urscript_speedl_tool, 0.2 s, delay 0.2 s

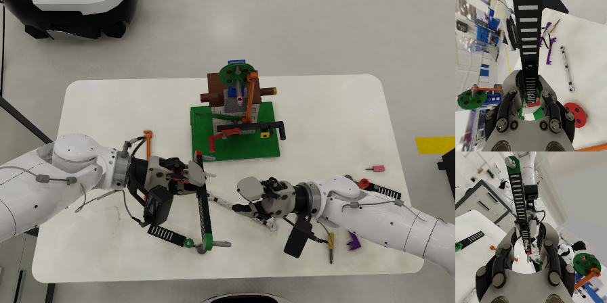R 24 654 174, -93 -36 -10, 23 -76 61, 39. L -59 672 216, 94 34 -5, -32 79 -52, 25. Camera 897, 0 92 39, 100 0 0

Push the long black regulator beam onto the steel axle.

speedl(in_tool([0.001, -0.005, 0.019, 0.06, 0.08, -0.07]), a=5) # right
rq_move(174) # right
speedl(in_tool([0.006, 0.001, 0.008, 0.12, 0.06, -0.04]), a=5) # left
rq_move(255) # left
